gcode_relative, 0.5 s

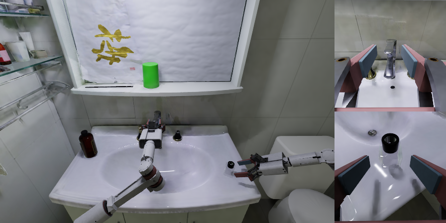R 610 -309 51, 38 66 -64, 87 -50 -1, 68. L 759 74 209, 99 0 -13, 0 -100 0, 45. Base. Head 0 30. Camera 109 0 643, 87 2 -50, 1 -100 -1

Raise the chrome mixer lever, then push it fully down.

T1 G91 G1 X-3.5 Y-7.8 Z10.2 A0.0 B0.0 C0.0 S69.9
T2 G91 G1 X0.0 Y0.0 Z0.0 A0.0 B0.0 C0.0 S45.9
